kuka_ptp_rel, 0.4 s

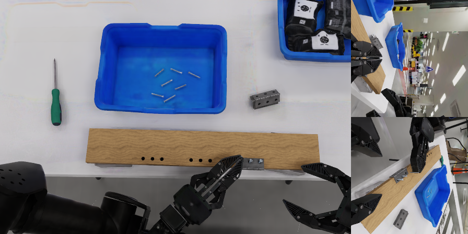R joints 26 -87 37 -117 -36 -20 3, 240 -204 88, 42 71 -57, 86 -51 0, 80. L joints -42 27 -124 -85 25 -45 58, 284 -83 104, 71 -71 0, -71 -71 1, 3. Camera 152 5 854, 29 6 -95, 4 -100 -5

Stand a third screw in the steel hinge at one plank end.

R: GRIP(79.6)
L: PTP_REL {A1 0.39, A2 -0.53, A3 0.01, A4 2.02, A5 -0.25, A6 -1.06, A7 -0.66}
L: GRIP(0.0)
